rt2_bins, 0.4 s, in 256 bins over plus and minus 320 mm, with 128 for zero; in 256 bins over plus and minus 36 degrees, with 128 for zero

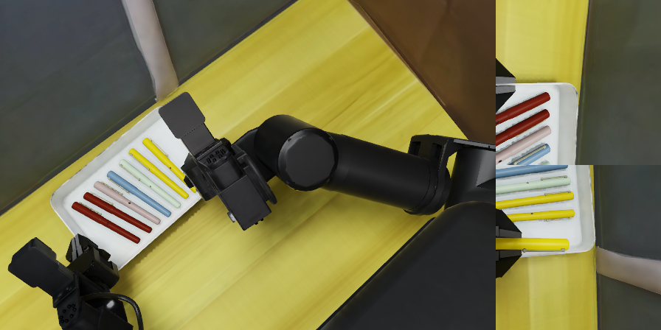R 362 -18 103, 50 -1 -86, -5 -100 -1, 12. L 382 230 53, 69 -6 -73, 3 -99 11, 2. Camera 169 37 857, 17 -14 -98, -63 -77 0

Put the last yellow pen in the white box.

0 139 134 116 128 127 143 255 128 128 128 128 128 128 255
